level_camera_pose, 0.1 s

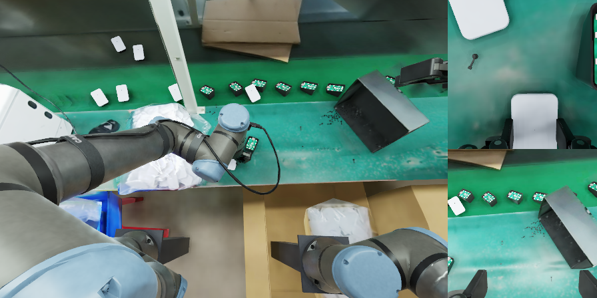R 380 349 279, 3 89 46, 100 0 -5, 87. L 9 752 259, 0 100 1, 96 0 -27, 44. Camera 765, -2 93 37, 100 2 0
R595587320503589546600500495087 L502688315500600501596500473044

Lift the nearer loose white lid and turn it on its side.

R595587320503589546600500495088 L502687315500600501596500473004
